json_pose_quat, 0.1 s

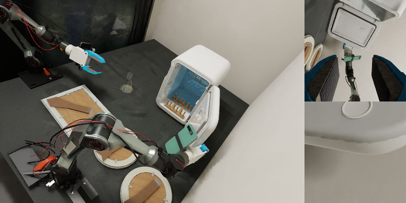R 542 -567 197, 91 4 -42, 42 2 91, 0. L 277 60 227, 54 -84 -1, 36 22 91, 49. Camera -44 -707 863, 52 50 -69, 83 -50 27
{"right": {"position": [0.542, -0.567, 0.197], "rotation": [0.373, 0.583, 0.610, 0.387], "gripper": 0.000}, "left": {"position": [0.277, 0.060, 0.227], "rotation": [0.702, 0.623, 0.343, 0.048], "gripper": 0.049}}

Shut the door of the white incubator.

{"right": {"position": [0.517, -0.549, 0.191], "rotation": [0.368, 0.597, 0.607, 0.373]}, "left": {"position": [0.278, 0.060, 0.227], "rotation": [0.702, 0.622, 0.343, 0.049]}}
